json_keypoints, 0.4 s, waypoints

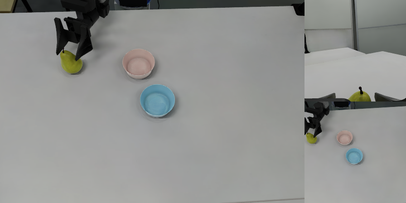R 535 -192 77, 93 -34 15, -33 -94 -6, 74. Camera 1028 105 755, -43 1 -90, -3 100 2
{"arm": {"points": [423.8, -152.0, 58.6, 550.9, -147.9, 79.8, 519.9, -236.5, 74.0]}}

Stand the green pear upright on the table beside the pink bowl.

{"arm": {"points": [387.7, -139.3, 127.0, 516.3, -135.7, 120.7, 484.4, -223.8, 117.1]}}
